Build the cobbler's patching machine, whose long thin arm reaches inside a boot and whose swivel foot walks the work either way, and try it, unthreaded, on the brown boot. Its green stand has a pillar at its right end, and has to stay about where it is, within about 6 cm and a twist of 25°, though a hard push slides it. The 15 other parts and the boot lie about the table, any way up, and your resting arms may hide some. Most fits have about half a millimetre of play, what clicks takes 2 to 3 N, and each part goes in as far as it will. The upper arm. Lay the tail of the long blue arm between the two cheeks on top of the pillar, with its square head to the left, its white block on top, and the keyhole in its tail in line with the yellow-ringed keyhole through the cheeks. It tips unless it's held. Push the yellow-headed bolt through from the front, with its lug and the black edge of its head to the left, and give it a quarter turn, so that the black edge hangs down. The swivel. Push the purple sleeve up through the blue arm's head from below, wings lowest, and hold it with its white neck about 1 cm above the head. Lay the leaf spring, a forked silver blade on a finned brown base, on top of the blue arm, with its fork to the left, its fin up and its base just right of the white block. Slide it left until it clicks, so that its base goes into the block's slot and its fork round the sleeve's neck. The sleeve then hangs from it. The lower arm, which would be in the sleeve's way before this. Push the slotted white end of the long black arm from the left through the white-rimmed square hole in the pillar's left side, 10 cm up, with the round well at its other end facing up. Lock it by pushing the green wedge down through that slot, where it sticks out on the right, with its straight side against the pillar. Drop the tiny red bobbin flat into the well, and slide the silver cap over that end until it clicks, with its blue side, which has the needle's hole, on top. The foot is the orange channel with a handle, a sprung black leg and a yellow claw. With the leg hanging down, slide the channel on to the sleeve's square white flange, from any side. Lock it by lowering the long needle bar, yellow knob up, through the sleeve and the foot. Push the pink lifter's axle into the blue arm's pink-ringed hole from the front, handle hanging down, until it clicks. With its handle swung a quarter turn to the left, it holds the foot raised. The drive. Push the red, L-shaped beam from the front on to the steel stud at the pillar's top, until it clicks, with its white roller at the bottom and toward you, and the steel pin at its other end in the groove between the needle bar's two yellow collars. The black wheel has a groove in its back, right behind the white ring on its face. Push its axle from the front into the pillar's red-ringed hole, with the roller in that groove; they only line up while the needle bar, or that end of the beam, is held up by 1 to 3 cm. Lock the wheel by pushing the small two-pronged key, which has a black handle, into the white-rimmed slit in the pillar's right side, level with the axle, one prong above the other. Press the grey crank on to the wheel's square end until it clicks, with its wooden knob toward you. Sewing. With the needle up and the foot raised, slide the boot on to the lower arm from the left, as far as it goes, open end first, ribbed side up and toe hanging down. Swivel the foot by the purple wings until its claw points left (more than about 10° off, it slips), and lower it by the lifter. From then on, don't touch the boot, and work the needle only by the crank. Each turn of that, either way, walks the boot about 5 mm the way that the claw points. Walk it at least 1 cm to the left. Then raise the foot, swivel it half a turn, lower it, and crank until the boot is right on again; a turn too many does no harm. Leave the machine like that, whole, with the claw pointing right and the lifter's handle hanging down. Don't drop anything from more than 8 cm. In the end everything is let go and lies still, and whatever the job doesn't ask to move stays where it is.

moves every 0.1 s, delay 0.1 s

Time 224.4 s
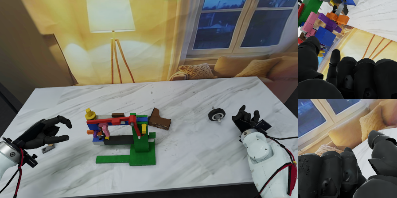C544 R615643380572492569564470430038e579615251 L426621335596526508493494600030e374559239

R502511498495490483500
R503509499496491484500
R503508499496491483500
R502509499496491483500
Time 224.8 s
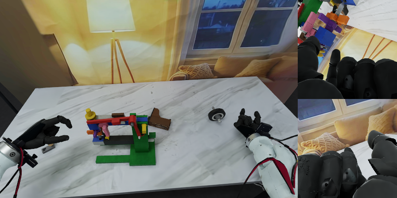C544 R615646379558479579564451440038e586612252 L426621335596526508493494600030e374559239

R502509499496491483500
R502509499496490483500
R502508499496490483500
R503508499495491483500
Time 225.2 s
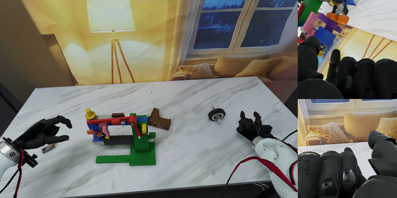C544 R616649379542471586558436449038e591609254 L426621335596526508493494600030e374559239

R502508499495491483500
R502507499496491483500
R503508499496491483500
R503508500496491483500
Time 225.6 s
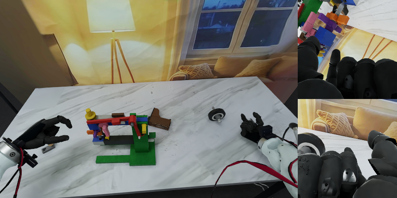C544 R616652379520466592545420461038e596605257 L426621335596526508493494600030e374559239

R503507500496491483500
R503507500496491483500
R503507500496491483500
R503507500496491483500
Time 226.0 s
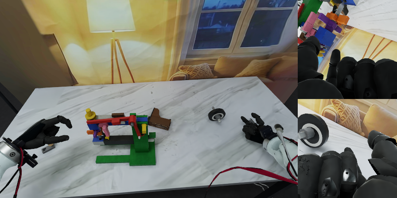C544 R617655378499468595529409470038e599601261 L426621335596526508493494600030e374559239

R503506500497491483500
R503506500497491483500
R503506500496491483500
R503506500496491483500
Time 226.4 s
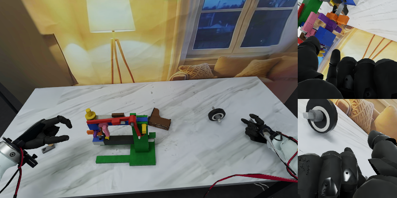C544 R617657378481473594512404475038e601597265 L426621335596526508493494600030e374559239

R502505500497491483500
R501506500497491483500
R497506500496491482500
R494505500495492482500
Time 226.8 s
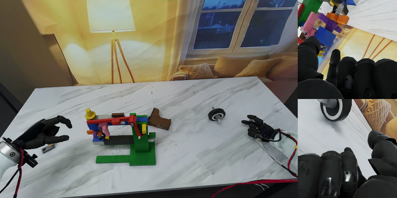C544 R617660378462486591488403480038e603594267 L426621335596526508493494600030e374559239

R485503499494493483500
R480505497493493483500
R471504497493493483500
R468503497492495483500
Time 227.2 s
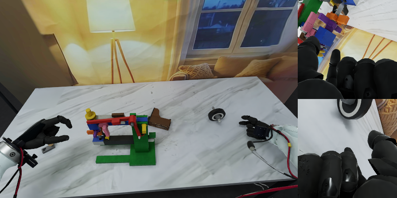C544 R611662377453505588465407487038e606593263 L426621335596526508493494600030e374559239

R466502497493495485500e500505490
R471502497495496488500e497507494
R477500499496498492500
R482500499497499494500
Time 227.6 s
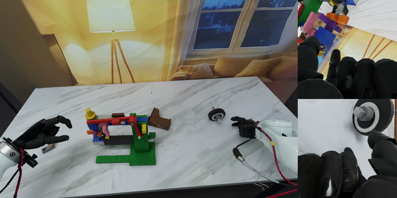C544 R601662376451520585450414492038e607594260 L426621335596526508493494600030e374559239

R485501500498499495500
R487502499498499495500
R489502499498499496500
R490500500498499496500
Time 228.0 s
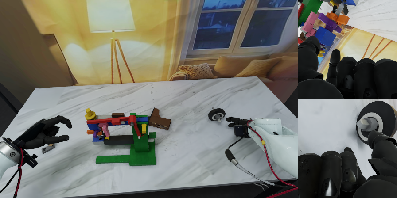C544 R596663375452526584444417494038e606595260 L426621335596526508493494600030e374559239

R490501500498499496500
R490499501499499497500
R491500501499499497500
R495500501
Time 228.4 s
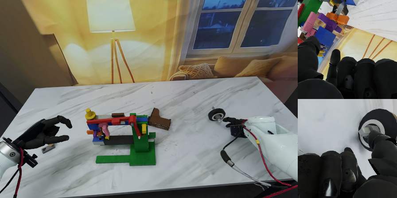C544 R593663375453531582440420496038e605595261 L426621335596526508493494600030e374559239

R497500501
hold
hold
R494502508500501500500 L506488504498499500500
R489504516500502500500 L513475509495499499500
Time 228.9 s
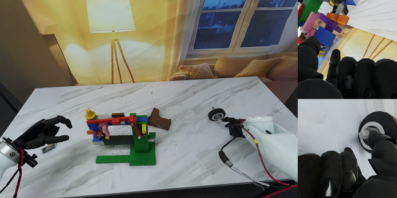C544 R592663376453532582439421496038e604596262 L427621336596527508492496600030e374558239

R491503512 L511477507
R495503509 L511478511498500498500
R497504509 L513477517494499498500
R494503510 L514474517496500498500
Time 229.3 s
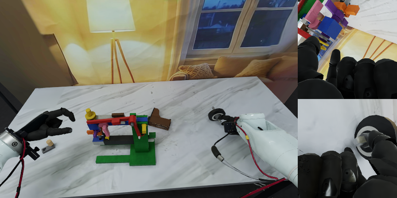C544 R589665380454532583439421497038e601597266 L431614340597525507492503600030e373556238

R494503510 L512478514497500499500
R495504511 L511483514496500499500e501507501
R497502510500501500489 L508487509e501507500
R501498508500501500489 L503496502
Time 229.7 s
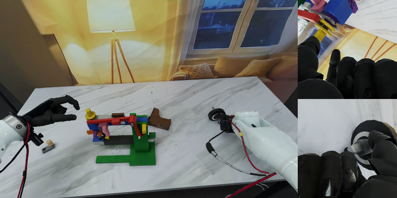C544 R586666384454532583439421497034e597597270 L435605346597523506492508599030e374556239

R503498505500500500488 L501502499
R502499503500500500494
R501500501500500500477
R500500500500500500480
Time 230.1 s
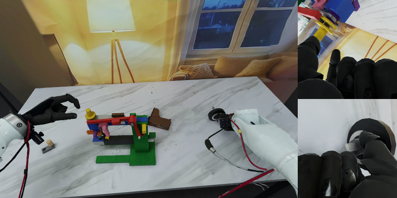C544 R587665386454532583439421497023e596597272 L435605346597523506492509599030e374557239

R501500500500500500481
R501500500500500500481
hold
R500485500
R500470500
R501473502
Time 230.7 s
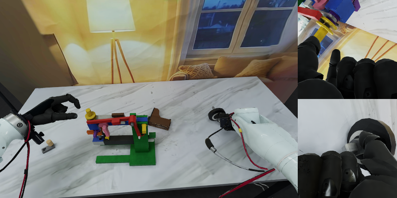C544 R586660385454533583439421498023e598597270 L435605346597523506492509599030e374557239

R491481492501499504490
R481485481500498507490
R479484479500498507490
R479488478500498508490
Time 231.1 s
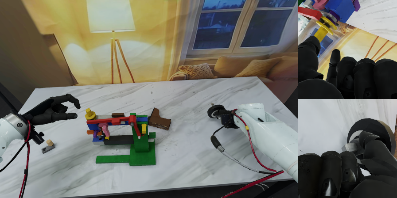C544 R581653380450529582445417496023e602596265 L435605346597523506492509599030e374557239

R476492476501497509490
R475495474500497509490
R483497481500498506490
R483496482500498506490e510494487
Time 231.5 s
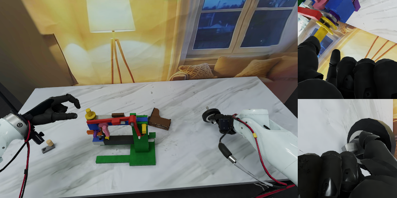C544 R572651372445524580454411495023e605597258 L435605346597523506492509599030e374557239

R479494479500498508490e512493484
R474495474500497508490
R482497481500498505490
R483496482500498506490
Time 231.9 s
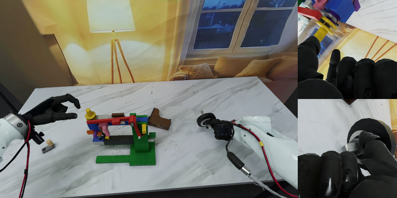C544 R564649363440518578464407494023e608596252 L435605346597523506492509599030e374557239

R479493479501498508490
R474494474501497509490
R482496481500498506490
R482496482500498506490
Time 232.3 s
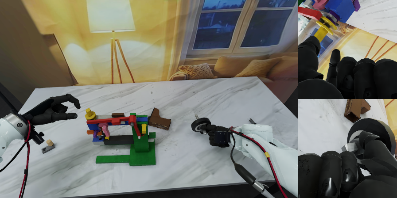C544 R556647355436511576474404493023e610596246 L435605346597523506492509599030e374557239

R478494480500498508490
R473495474500497510490
R483496482500498506490
R483496482500498506490
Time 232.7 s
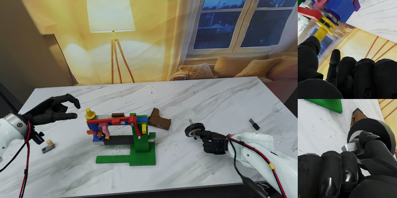C544 R546646346433504574486401493023e611595240 L435605346597523506492509599030e374557239

R478494479500498508490
R472494474500497509490
R482496482500498506490
R480496484499499506490
